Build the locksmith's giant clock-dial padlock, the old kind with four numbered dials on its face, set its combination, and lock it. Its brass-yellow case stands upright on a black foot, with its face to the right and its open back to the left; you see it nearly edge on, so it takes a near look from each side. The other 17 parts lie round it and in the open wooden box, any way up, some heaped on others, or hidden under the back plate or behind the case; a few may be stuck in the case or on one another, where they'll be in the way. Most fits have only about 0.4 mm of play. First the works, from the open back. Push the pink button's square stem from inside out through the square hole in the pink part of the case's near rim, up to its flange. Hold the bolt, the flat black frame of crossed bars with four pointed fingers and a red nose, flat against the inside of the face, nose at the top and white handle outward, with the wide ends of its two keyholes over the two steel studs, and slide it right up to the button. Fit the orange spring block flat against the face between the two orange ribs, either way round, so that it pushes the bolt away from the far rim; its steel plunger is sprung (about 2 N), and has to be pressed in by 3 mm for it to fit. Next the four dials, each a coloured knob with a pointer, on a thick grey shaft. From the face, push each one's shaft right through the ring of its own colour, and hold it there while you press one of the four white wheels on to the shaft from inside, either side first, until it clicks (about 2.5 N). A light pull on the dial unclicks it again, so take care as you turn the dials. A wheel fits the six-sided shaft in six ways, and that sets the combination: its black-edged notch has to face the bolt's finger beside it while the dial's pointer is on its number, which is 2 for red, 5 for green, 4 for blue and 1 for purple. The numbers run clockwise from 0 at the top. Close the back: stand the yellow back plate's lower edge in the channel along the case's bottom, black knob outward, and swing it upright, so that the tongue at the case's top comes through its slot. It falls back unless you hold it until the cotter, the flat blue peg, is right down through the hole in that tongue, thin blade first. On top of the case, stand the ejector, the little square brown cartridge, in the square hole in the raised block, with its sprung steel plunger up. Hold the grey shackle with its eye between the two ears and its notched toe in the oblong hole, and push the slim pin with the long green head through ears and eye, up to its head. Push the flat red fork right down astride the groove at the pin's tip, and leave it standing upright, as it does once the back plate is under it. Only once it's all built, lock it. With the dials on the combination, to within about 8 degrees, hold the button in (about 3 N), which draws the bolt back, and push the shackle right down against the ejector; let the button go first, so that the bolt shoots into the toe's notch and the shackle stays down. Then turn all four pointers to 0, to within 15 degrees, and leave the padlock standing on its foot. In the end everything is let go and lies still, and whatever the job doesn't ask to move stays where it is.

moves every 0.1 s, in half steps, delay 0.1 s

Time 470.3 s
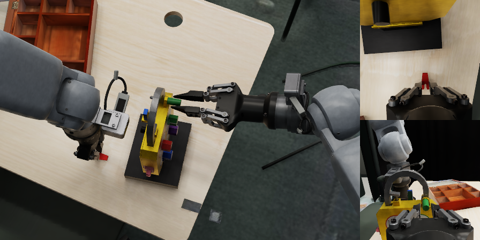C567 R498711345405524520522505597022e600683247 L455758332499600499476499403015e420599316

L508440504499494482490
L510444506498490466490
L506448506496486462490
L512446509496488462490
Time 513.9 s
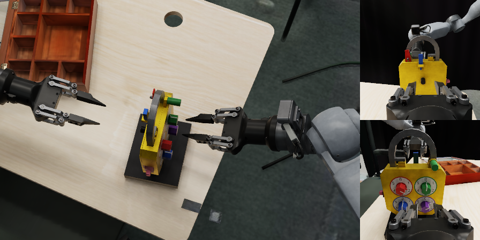C567 R504731340411540521523500597032e603685242 L464717340595520477477497403040e376656280

R500528500492486500500
R498526500492486500500
R498522500494488500500
R500520500496490498500
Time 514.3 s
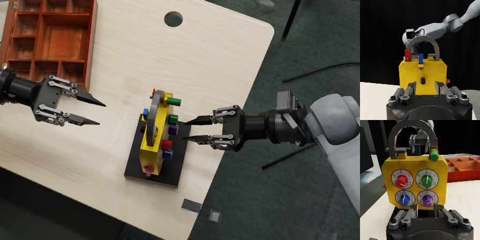C567 R504736339409540508511505599032e597684250 L464717340595520477477497403040e376656280

R500514500496494498500
R496512500498496500500
R490514498498496500500e491486522
R488512499496496500500e493482522
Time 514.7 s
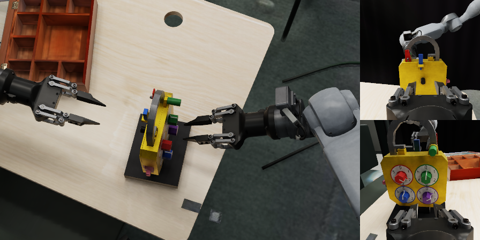C567 R503738339408540505508506599032e594683253 L464717340595520477477497403040e376656280

R496510498
R500506498
R500504498
hold
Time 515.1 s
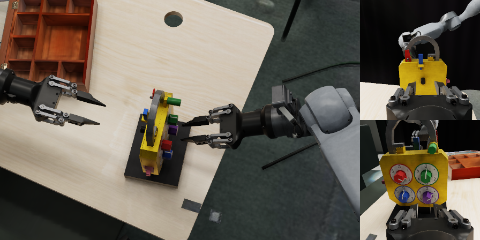C567 R503739340408540503507508599032e593681256 L464717340595520477477497403040e376656280

R498502498
R496502496
R496502496
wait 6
R498498500
hold
R494498502
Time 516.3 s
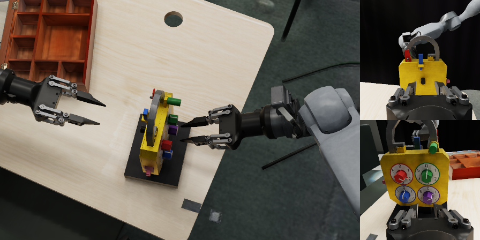C567 R502739339408540503506508599032e593681256 L464717340595520477477497403040e376656280

R488500503
R488500503e499488512
R490500502e501486512
R490500504
